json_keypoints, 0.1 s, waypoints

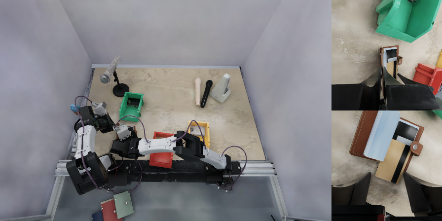R 131 225 22, 60 33 -73, 50 -87 2, 73. L 217 300 77, 53 -35 -77, 12 -87 47, 2. Camera -161 20 962, 48 -1 -87, 0 -100 1
{"right": {"points": [58.6, 185.8, 108.8, 107.9, 265.5, 20.5, 154.3, 184.6, 22.7]}, "left": {"points": [153.3, 342.0, 169.0, 218.7, 290.7, 81.8, 216.2, 309.9, 71.4]}}

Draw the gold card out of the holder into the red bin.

{"right": {"points": [61.6, 182.9, 111.9, 110.9, 261.6, 23.7, 156.1, 184.7, 25.5]}, "left": {"points": [152.3, 340.1, 167.8, 215.7, 289.0, 79.0, 213.3, 306.4, 69.5]}}
